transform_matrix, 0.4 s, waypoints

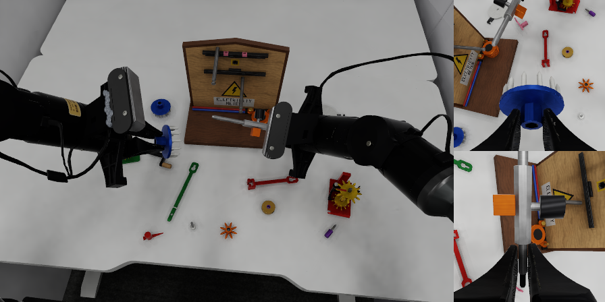R 347 -104 221, 52 46 -72, 83 -9 54, 6. L 261 93 286, 35 -55 -76, -94 -25 -25, 16. Camera 16 -43 702, 50 5 -87, 10 -99 0
right matrix: -0.185 0.835 0.519 0.347 0.882 -0.092 0.462 -0.104 0.434 0.543 -0.719 0.221; gripper: 0.006
left matrix: 0.052 -0.937 0.346 0.261 -0.797 -0.248 -0.551 0.093 0.602 -0.247 -0.760 0.286; gripper: 0.016

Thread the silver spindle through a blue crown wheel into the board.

right matrix: -0.434 0.721 0.541 0.315 0.816 0.060 0.575 -0.072 0.382 0.691 -0.614 0.264; gripper: 0.000
left matrix: 0.039 -0.929 0.369 0.268 -0.753 -0.270 -0.600 0.071 0.657 -0.255 -0.710 0.304; gripper: 0.000
